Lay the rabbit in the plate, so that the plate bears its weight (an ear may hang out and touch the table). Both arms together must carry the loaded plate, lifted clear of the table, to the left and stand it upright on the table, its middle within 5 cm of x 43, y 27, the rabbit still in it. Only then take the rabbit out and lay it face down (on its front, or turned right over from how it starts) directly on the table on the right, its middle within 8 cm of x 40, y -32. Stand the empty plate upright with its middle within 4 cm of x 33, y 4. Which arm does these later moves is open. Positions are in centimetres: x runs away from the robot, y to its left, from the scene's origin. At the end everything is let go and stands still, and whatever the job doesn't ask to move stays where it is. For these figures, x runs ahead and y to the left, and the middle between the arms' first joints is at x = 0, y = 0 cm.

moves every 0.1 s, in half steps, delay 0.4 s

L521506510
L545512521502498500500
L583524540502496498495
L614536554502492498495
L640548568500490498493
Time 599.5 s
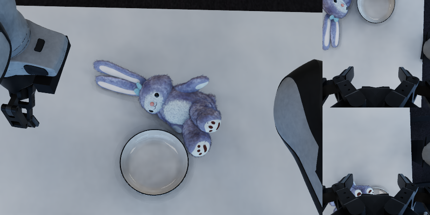C563 R568645306499600498482498402085e550560191 L444644325498600501486500401085e427561208

L655554576500490498500
L664558583498490496493
L666560585498490496500
L666560587498488496494
L666560589497488494500
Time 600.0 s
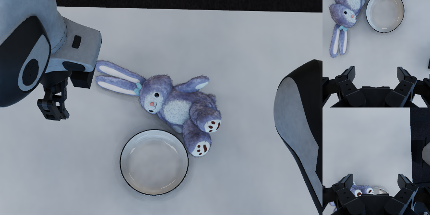C563 R568645306499600498482498402085e550560191 L459647332499600505488505401078e429558215

L668560589498488496494
L667560591500488496500
L660562590500488498493
L654566588500488498500
L631572579500490498500
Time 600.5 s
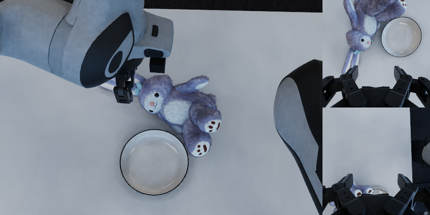C563 R568645306499600498482498402085e550560191 L488656344501600507493507401069e437553239

L610578569500490498500
L576574552500492498500
L548568539500494498500
L527546525
L516526518
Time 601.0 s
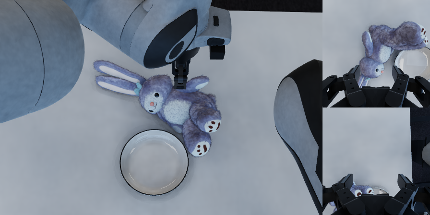C563 R568645306499600498482498402085e550560191 L514665357502600509499509400062e445556263

L509512513
L507506509
L505506508
L505508508
L505508506
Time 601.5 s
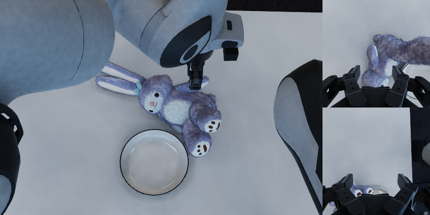C563 R568645306499600498482498402085e550560191 L521674362503600508501508400062e449561275

L504508504
L504506504
L502504502
hold
hold
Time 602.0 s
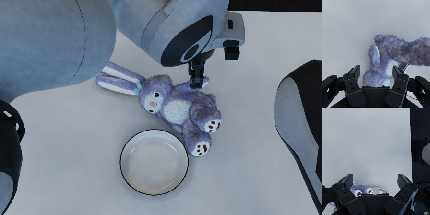C563 R568645306499600498482498402085e550560191 L522674363503600509501509400062e450561275

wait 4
L498518504
L499538508
L499564512
L499584512500498500500
L501590510
L503588508
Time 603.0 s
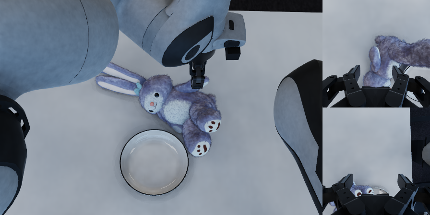C563 R568645306499600498482498402085e550560191 L522675363503600509502509400062e450562277

L502570504
L502552504
L502530504
L502512504
L502502504
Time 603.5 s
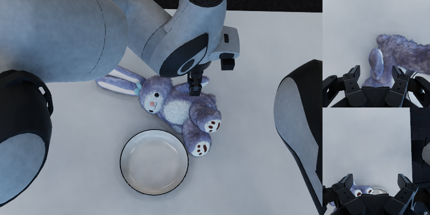C563 R568645306499600498482498402085e550560191 L522689366502600510502509400062e453566284

L502498504
hold
hold
hold
hold
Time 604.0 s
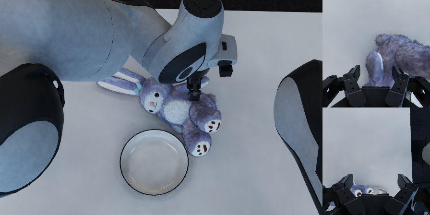C563 R568645306499600498482498402085e550560191 L522694366502600509502509400062e454569287

hold
L500502500498500500460
L500502500498500500460
L500502500498500500460
L500500498498500500460
L498500498498500500460
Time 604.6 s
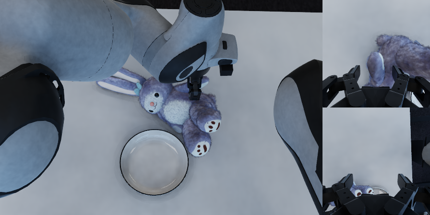C563 R568645306499600498482498402085e550560191 L522694366502600510502510400060e454569287

L498502496498500500468
L498502496498500500472
L498502496498500500473
L498502496498500500473
L498502496
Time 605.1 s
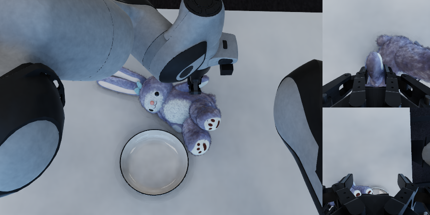C563 R568645306499600498482498402085e550560191 L523694366503599510503510400028e454569287

L498502496
L498502496
L498502496
L498480496
L497458494
L494424481500512502490
L491388469504524500490
L482372444510542499490
L469370421512554501490
L457390396514564503490
L447408383516568502490
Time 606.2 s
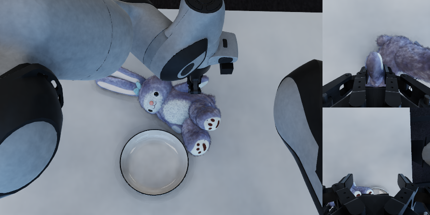C563 R568645306499600498482498402085e550560191 L522692365502600508501508400026e453567285

L443430379516570502490
L441446382518572502490
L442468388522572500490
L446486391522574498490
L451500395522570498490
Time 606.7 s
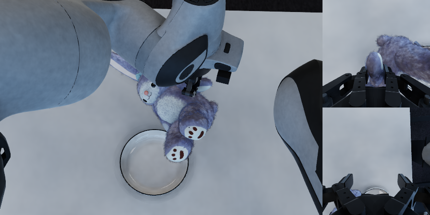C563 R568645306499600498482498402085e550560191 L522676355506599509472511405026e448559270

L453510400522568498490
L459514418522558498490
L463516432520550496490
L471516455518536496490
L479516472515526494490
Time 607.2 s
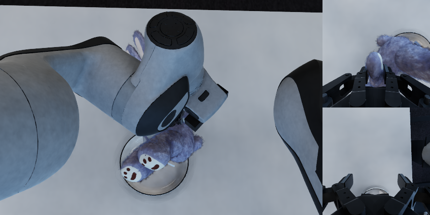C563 R568645306499600498482498402085e550560191 L514674332511599510430515430026e443553248

L487506489514516495490
L492494499512508495490
L496486504510504495490
L499482506510504495490
L499482506510504495490
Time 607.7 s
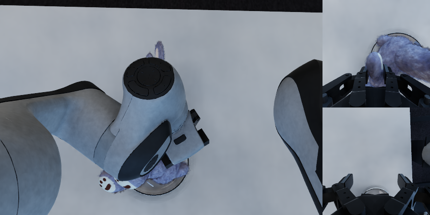C563 R568645306499600498482498402085e550560191 L509681320514598512414518451026e439553241

L499482506510502495490
L498484504508502495490
L496488500506500497490
L496494498
L498498498
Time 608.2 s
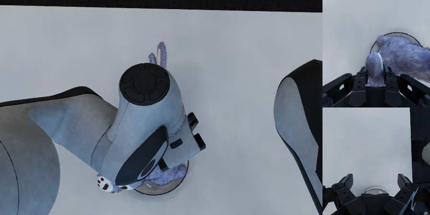C563 R568645306499600498482498402085e550560191 L509681320514598513413519454026e439553241

hold
hold
hold
hold
hold
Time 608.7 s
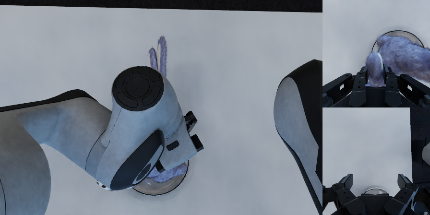C563 R568645306499600498482498402085e550560191 L508679320516597517413522455026e437553238

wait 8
L504500502
L502498502
hold
hold
hold
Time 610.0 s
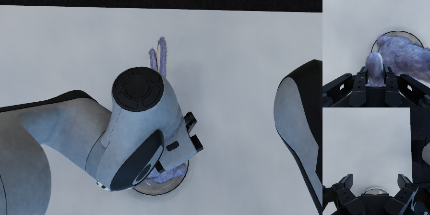C563 R568645306499600498482498402085e550560191 L508680320516597516414522455026e437553238

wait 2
L498518502500498498490
L498536502500496498490
L496552502500494496490
L494562501
L492560499
L494554499
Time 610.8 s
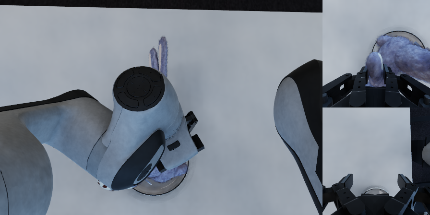C563 R568645306499600498482498402085e550560191 L509680320516597517414522454026e438553239

L494536499
L494520501
L492508501
L492504499
L494504499
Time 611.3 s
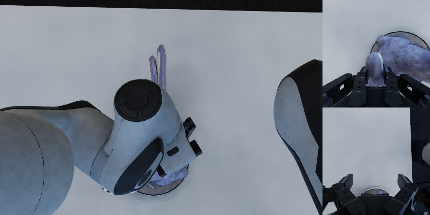C563 R568645306499600498482498402085e550560191 L509689321518597516415523452026e442553247

L494504499
L494504499
L494504499
L494504499
L494502499
L496502498
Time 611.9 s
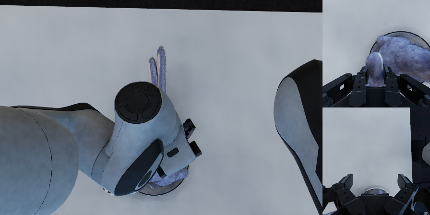C563 R568645306499600498482498402085e550560191 L509690321518597516415524452026e443553249

hold
hold
hold
L498500500500500500534
L498500500500500500534
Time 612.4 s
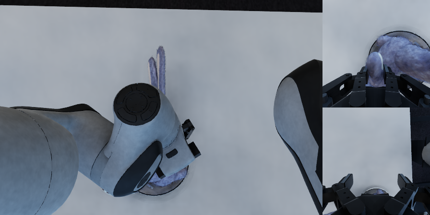C563 R568645306499600498482498402085e550560191 L509691321518597517415524452026e443553249

L498500500500500500534
L500498500502500500526
L502498502502500500517
L502498502502500500509
L502498500
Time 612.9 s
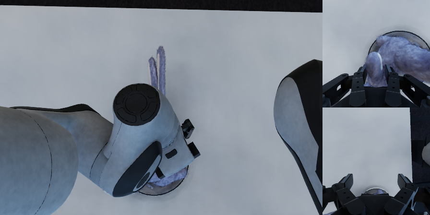C563 R568645306499600498482498402085e550560191 L508691321517597517415523452039e443553249

hold
hold
hold
hold
hold
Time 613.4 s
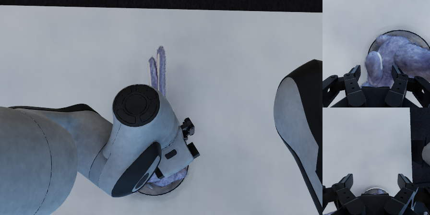C563 R568645306499600498482498402085e550560191 L508691321517597517415524452060e443553249

hold
R494508505502490502500 L496478496
R487516509505482506500 L491456493
R480528516509470509492 L477426488496492498500
R472538523511462513492 L460402482492484499500
R463552528514452517488 L438406486484466498494
R455562533514444521494 L422418488479452494494
R451568535516438522489 L407438492473436493491
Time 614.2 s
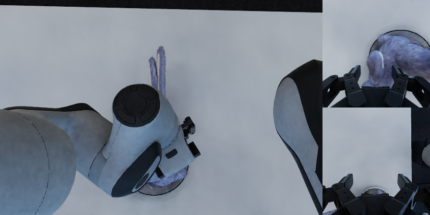C563 R568646307499600499486498401084e551560191 L508689321518597518416524452060e442553247

R450570538516434522493 L397454497469428491495
R450570538518434522488 L393460499467422489492
R450570540518432522493 L398462501466418487495
R450570540518432522489 L401462500464418486492
R452570539518432522494 L405460500464418486495
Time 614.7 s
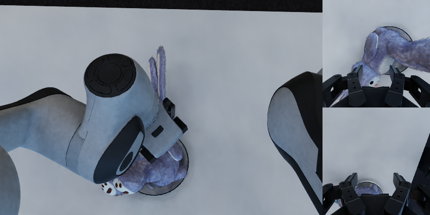C563 R562653311490599505517506402066e556559194 L496676322515598514432520430050e434553231

R452570539518434520489 L408458502464418486492
R454570539518434520493 L412454505464418486495
R454570541518434518488 L418454507466418483492
R456568545518434518493 L422456508466418483495
R459568549520434516489 L442474504466418481494
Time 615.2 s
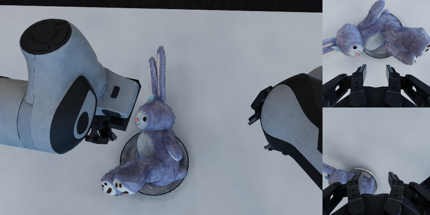C563 R554664317474596507554521418050e565556204 L474671325514599503478507403037e432555223

R461570550520434516494 L460492502464418482500
R463574546520434514492 L492522499464418482500
R462578540520432514500 L516548498464418482500
R461580530518432514494 L544580495464420482500
R458582523516434514500 L562604493464418482500
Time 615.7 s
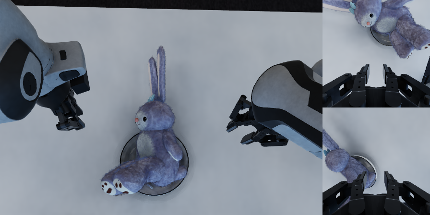C563 R545674322458591504578538450033e567554221 L456666327520598496532489406026e433555222

R461578516513440513500 L570616493466422485500
R463574512513444513500 L572620492468424487500
R467566508511452511500 L566604495473434489500
R469558507511458511500 L560592498475442491500
R475546507507468509500 L550568501481456492500
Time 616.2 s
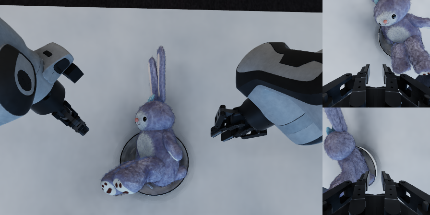C563 R537686326449586496586550489025e560554240 L457677326532594491573469439025e435554231

R476536505507474507500 L543552504485466492500
R485524506505484506500 L533530507491480493500
R489516507502490504500 L527514509495490494500
R493510507500494504500 L523504512499494494500
R492506505 L524498514501496494500
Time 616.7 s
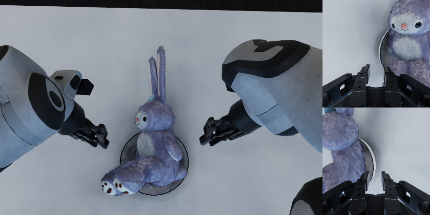C563 R532696326446583487582555515025e551558253 L465695324540591491588459476025e436553248

R494506505 L523498512
R494506503 L523498512
R496508502 L519500510
R498506502 L511502507
R498504502 L502502504
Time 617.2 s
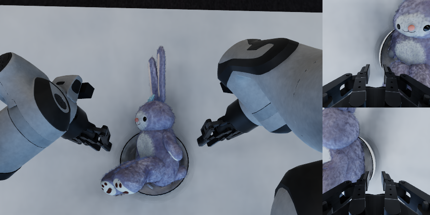C563 R531698326446583486581555520025e549559256 L466697323541591491589458484025e436553252

L498502502
L496500500
L496500500
hold
hold
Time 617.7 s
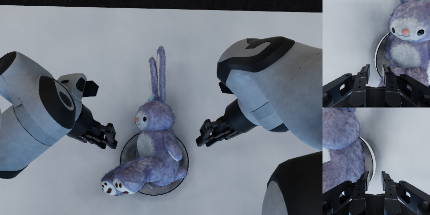C563 R530699327446583485580556521025e548560258 L469697325543590491588456484025e437553253

hold
hold
hold
R485514496 L510518497
R473532491 L519538494
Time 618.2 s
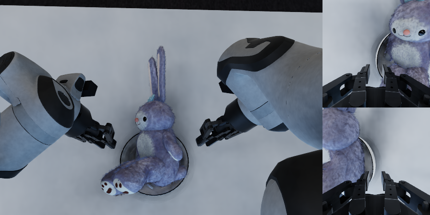C563 R530699327446583485580556520025e547560258 L468697325543590491588456484025e437553254

R461550488 L529558491
R460566484 L533572488
R464574484 L535576492
R470576487501500494500 L536574496
R477568492503500492500 L532564501
R483558496503500492500 L528556503
R494540503503500492500 L521538506
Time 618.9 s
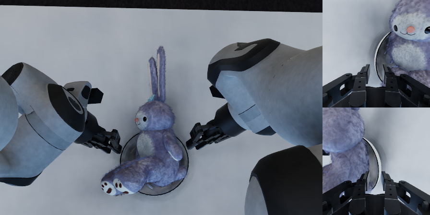C563 R523703326443580484578559520025e545562261 L472704323544589492588455484025e438555260

R501526506503500494500 L513522507
R505516510503500494500 L509510507
R507512509503500494500 L507502507
R507510507503500494500 L507498505
R507510505503500494500 L505498506
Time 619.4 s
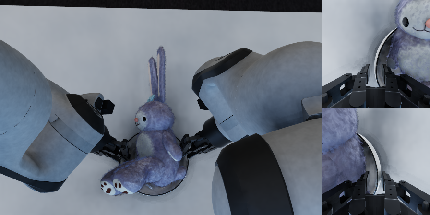C563 R518712323443581484578559520025e540565266 L476714322543590491588456484025e442558272

R504510504503500494500 L504500504
R502508502
R500506500
hold
hold
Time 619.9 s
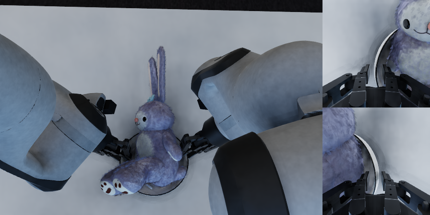C563 R518713324444581485579558520025e539566267 L477715322543590491588456483025e442559274

hold
hold
hold
hold
hold
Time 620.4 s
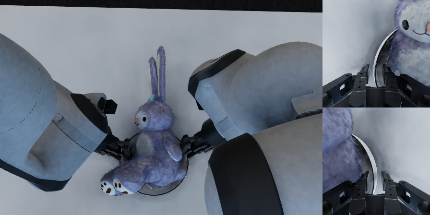C563 R518714324446583485580556521025e538566267 L477715323543590492588456484025e442559274

R502498500500500500475 L500498500498502500475
R502498500500500500475 L500498500498500500475
R502498500500500500478 L500498500498500500478
R502498500500500500487 L500500498498500500487
R502498500498502500490 L500500496498502500491
R500498500498502500491 L499500494498502500491
